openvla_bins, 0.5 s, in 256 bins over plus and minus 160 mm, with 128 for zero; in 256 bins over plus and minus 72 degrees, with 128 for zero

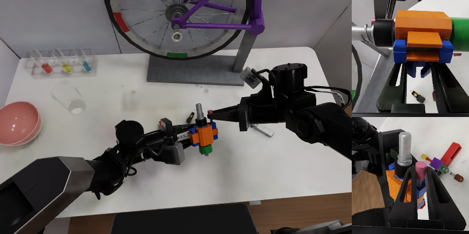R 94 -5 543, -93 6 37, 33 -35 88, 11. L 52 40 574, 93 -26 27, 19 95 26, 30. Camera 696, 0 -42 -91

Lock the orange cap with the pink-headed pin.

128 128 128 128 128 128 0 127 127 128 128 127 126 0
